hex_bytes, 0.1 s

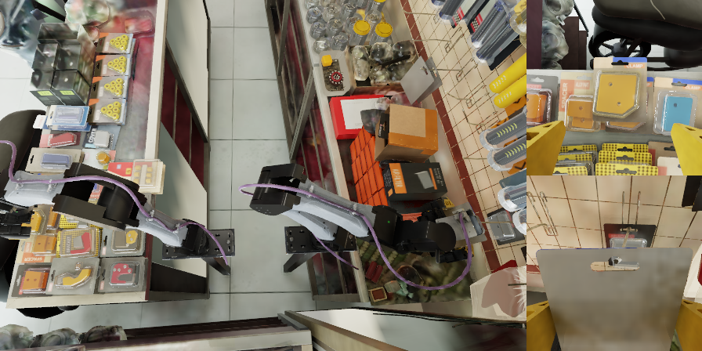R 491 769 161, 93 29 24, 25 1 -97, 91. L -622 874 214, -48 87 -4, -6 1 100, 93. Camera 994, 2 94 35, 100 -3 0

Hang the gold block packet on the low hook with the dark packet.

8077FC8008008008002408578098487D788A8270EE
